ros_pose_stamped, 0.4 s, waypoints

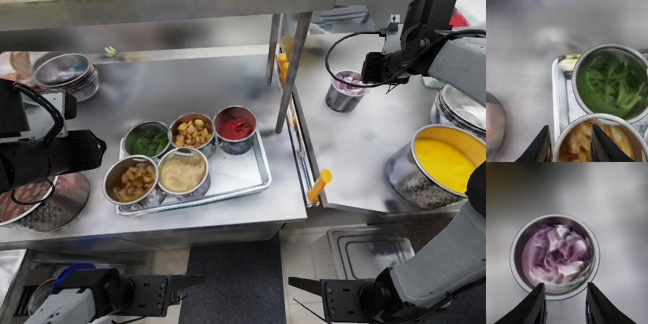R 542 -339 168, 69 -11 -72, -12 -99 3, 32. L 267 314 208, 64 13 -76, 21 -98 0, 32. Camera 56 0 551, 47 2 -88, 2 -100 -1
right_pose: {position: {x: 0.5421, y: -0.3387, z: 0.1675}, orientation: {x: 0.925, y: -0.050, z: 0.374, w: 0.038}}
right_gripper: {position: 0.0323}
left_pose: {position: {x: 0.2672, y: 0.3139, z: 0.2083}, orientation: {x: -0.932, y: -0.097, z: -0.347, w: 0.036}}
left_gripper: {position: 0.0319}

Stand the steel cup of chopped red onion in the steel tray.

right_pose: {position: {x: 0.5889, y: -0.3774, z: 0.1379}, orientation: {x: 0.942, y: 0.042, z: 0.334, w: -0.015}}
right_gripper: {position: 0.0324}
left_pose: {position: {x: 0.2672, y: 0.3139, z: 0.2082}, orientation: {x: -0.932, y: -0.097, z: -0.347, w: 0.036}}
left_gripper: {position: 0.0321}
